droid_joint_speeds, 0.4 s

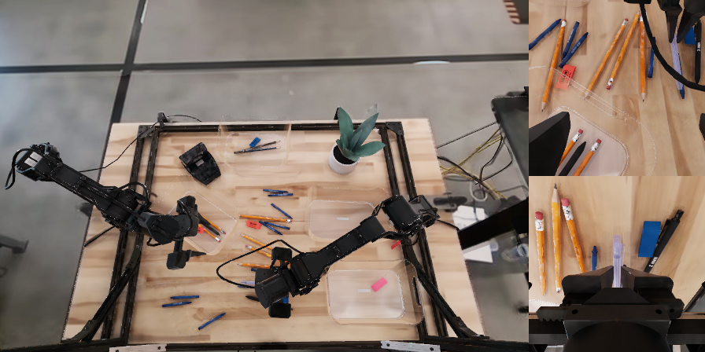R joints 26 131 97 -40 9 30, -199 -1 32, 2 34 -94, -100 7 0, 9. L joints -28 59 43 -34 -15 -19, -94 184 177, -6 -68 -73, -100 5 3, 79. Camera -307 7 1033, 42 1 -91, -1 -100 -2

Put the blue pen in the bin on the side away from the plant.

[0.27, -0.47, -0.23, -0.19, 0.00, 0.24, 1.00, 0.00, 0.00, 0.00, 0.00, 0.00, 0.00, 0.00]
